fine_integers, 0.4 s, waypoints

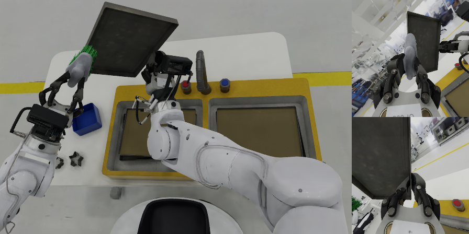R 592 -37 310, 96 21 17, 27 -72 -64, 2. L 470 118 401, 85 -45 28, -16 -73 -67, 22. Camera 145 -211 867, 42 17 -89, 4 -98 -17
59185,-3710,31038,-16279,4066,-17881,186,46982,11814,40103,-14183,10326,-23250,2246

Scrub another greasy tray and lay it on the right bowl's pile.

56037,-5503,30876,-14398,6778,-19358,0,49467,7004,35583,-9320,9692,-23243,0
